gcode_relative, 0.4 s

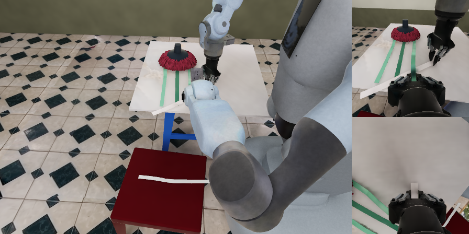R 272 -289 14, 0 1 -100, -56 83 1, 20. L 349 -195 48, 7 -76 -65, -99 -10 0, 15. Camera 367 585 692, 4 -71 -70, -100 -6 0

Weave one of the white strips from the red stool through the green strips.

T1 G91 G1 X-0.1 Y0.1 Z0.1 A0.0 B0.0 C0.0 S8.9
T2 G91 G1 X-1.6 Y4.5 Z-14.7 A0.4 B0.4 C0.0 S0.0
